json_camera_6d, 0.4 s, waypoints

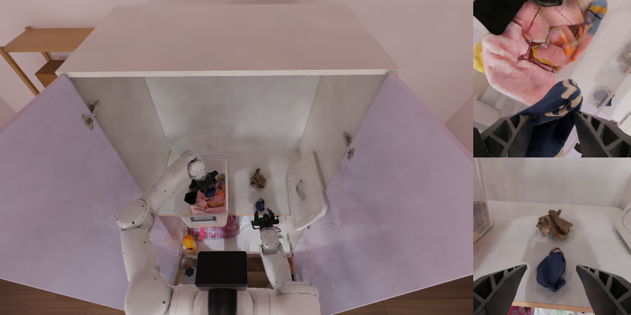R 149 306 1311, -6 -52 85, 100 -8 1, 51. L -131 168 1187, 24 55 80, 79 -59 17, 35. Camera 1312, -1 -63 -78
{"right": {"position": [0.149, 0.306, 1.311], "rotation": [-0.065, -0.851, -0.521, 0.996, -0.084, 0.013], "gripper": 0.051}, "left": {"position": [-0.131, 0.168, 1.187], "rotation": [-0.563, -0.590, 0.579, 0.791, -0.587, 0.172], "gripper": 0.035}}

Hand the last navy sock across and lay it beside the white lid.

{"right": {"position": [0.125, 0.234, 1.224], "rotation": [-0.217, -0.770, -0.600, 0.957, -0.289, 0.024], "gripper": 0.052}, "left": {"position": [-0.033, 0.132, 1.198], "rotation": [-0.799, -0.397, 0.452, 0.544, -0.797, 0.263], "gripper": 0.000}}
